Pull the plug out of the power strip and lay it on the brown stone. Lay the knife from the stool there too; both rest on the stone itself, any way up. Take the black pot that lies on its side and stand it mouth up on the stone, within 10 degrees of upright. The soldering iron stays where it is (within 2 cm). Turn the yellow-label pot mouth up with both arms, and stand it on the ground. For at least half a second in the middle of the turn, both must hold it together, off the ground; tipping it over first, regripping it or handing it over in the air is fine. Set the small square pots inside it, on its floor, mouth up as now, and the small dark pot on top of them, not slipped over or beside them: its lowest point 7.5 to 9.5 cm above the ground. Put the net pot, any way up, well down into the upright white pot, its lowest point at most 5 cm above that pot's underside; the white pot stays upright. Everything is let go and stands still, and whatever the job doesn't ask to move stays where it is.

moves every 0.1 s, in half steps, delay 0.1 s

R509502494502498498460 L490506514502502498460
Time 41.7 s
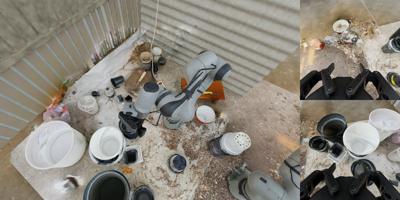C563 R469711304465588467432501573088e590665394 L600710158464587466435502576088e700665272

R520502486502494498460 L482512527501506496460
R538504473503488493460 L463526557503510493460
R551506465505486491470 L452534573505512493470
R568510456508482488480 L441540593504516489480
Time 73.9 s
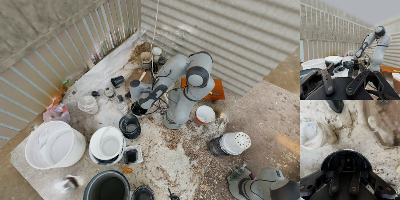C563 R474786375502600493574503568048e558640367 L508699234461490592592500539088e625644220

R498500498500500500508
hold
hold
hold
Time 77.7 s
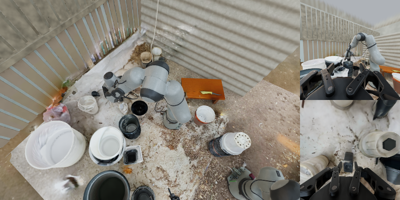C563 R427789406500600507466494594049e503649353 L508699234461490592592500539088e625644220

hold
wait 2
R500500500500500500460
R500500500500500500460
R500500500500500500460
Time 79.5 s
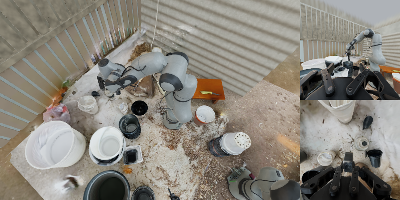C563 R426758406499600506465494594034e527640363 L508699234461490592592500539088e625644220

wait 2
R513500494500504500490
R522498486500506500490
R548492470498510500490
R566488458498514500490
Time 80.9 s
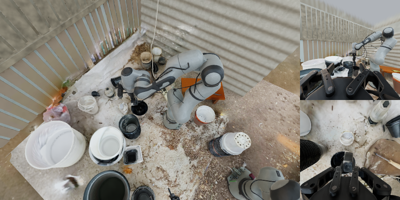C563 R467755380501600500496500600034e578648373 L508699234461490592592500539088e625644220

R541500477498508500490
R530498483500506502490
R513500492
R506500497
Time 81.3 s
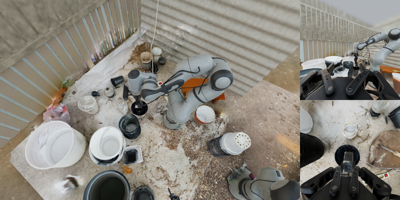C563 R475755376500600500501500600034e589654371 L508699234461490592592500539088e625644220

hold
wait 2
R496520501
R494540499
R494564499
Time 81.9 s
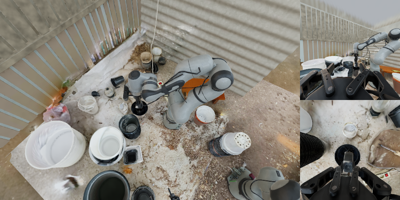C563 R475758376500600500502500600034e589653371 L508699234461490592592500539088e625644220

R494570501
R496552501
R496532501
R498510500
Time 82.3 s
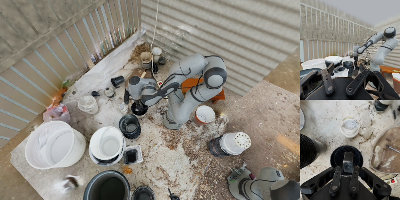C563 R474769375500600500502500600034e580648370 L508699234461490592592500539088e625644220

R500504500
hold
hold
R500500500500500500518
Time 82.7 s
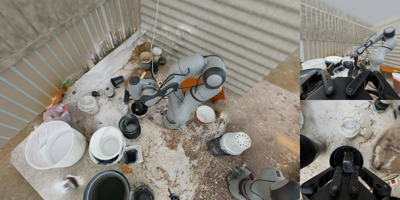C563 R474770376500600500502500600034e579648370 L508699234461490592592500539088e625644220

R500500500500500500518
R500500500500500500518
R500500500500500500510
hold
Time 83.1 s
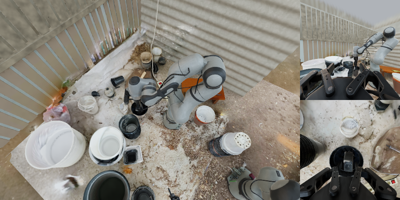C563 R474770376500600500502500600051e579648370 L508699234461490592592500539088e625644220

hold
hold
R500482500500500500521
R500464500500500500521
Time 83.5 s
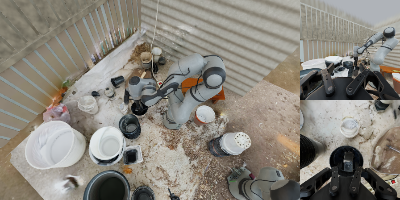C563 R474770376500600500502500600053e580648370 L508699234461490592592500539088e625644220

R492442503500502498518
R485436507498504498508
R456460526497510494500
R434486540499516492500
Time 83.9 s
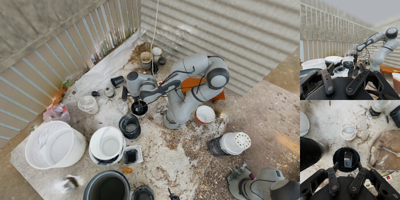C563 R471759377500600499505501600073e581649371 L508699234461490592592500539088e625644220

R404508557498520490500
R388504558497522492500
R389502565496524490500
R391502565496524490500
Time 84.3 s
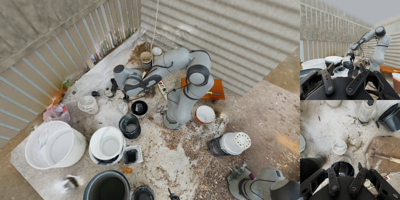C563 R452759389505600498521501598073e554641369 L508699234461490592592500539088e625644220

R392504559496522490500
R392502559497522492500
R395502561494522491500
R395504561494522491500
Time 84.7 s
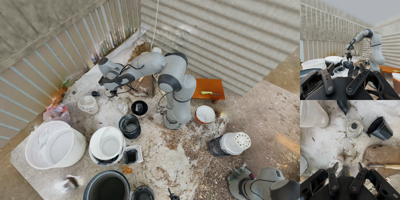C563 R430760402510599495539501592073e522642361 L508699234461490592592500539088e625644220

R398504558494520491500
R402504555497520492500
R420502544495516495500
R435504535495512495500
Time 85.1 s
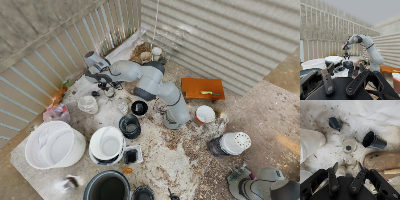C563 R410760415515599492553499585073e495655357 L508699234461490592592500539088e625644220

R459502519495508497500
R472502513498506498500
R488504502
R496506499
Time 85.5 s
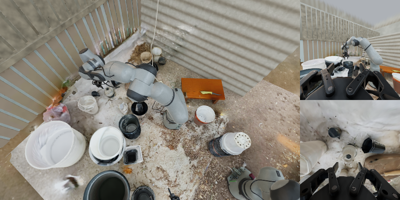C563 R402760419516598490557499582073e486663360 L508699234461490592592500539088e625644220

R498506498
R498506498
R498504500
hold
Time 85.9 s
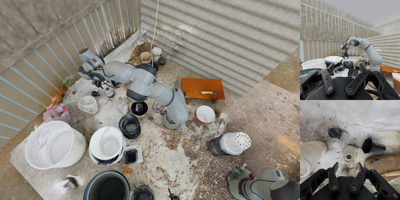C563 R402761419516598489558500582073e486663361 L508699234461490592592500539088e625644220

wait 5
R502516500
R504532499
R506554501
R506564501
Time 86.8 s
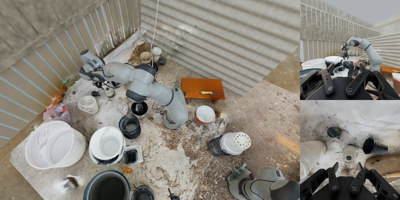C563 R402765419517598488558500582073e485664361 L508699234461490592592500539088e625644220

R506550499
R504532497
R502508498
hold
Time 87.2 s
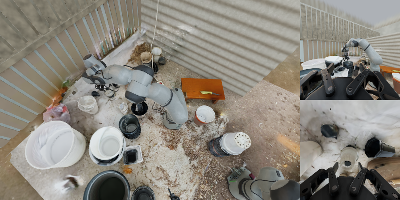C563 R403774419516598489558500582073e483666361 L508699234461490592592500539088e625644220

hold
hold
R502500500502500500460
R500500500502500500460
R500500500502500500460
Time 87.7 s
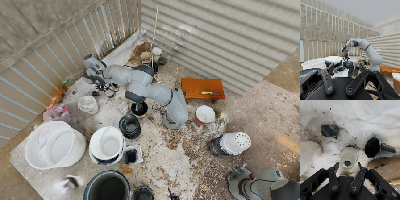C563 R403774419516598489558500582065e483666361 L508699234461490592592500539088e625644220

R500498500500500500460
R502484500500500498460
R502470498500500498460
R502442498500500500460
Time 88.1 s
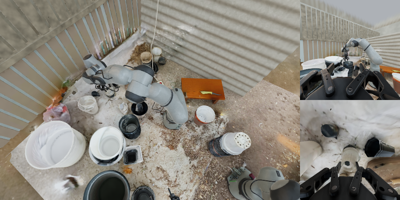C563 R403773419517598489557499582056e484665360 L508699234461490592592500539088e625644220

R503426495
R505424495
R503434495
R502458498
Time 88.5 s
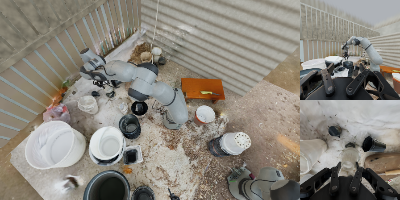C563 R404758418516598489557500582055e488661360 L508699234461490592592500539088e625644220

R500472498
R500488498
R500496498
hold
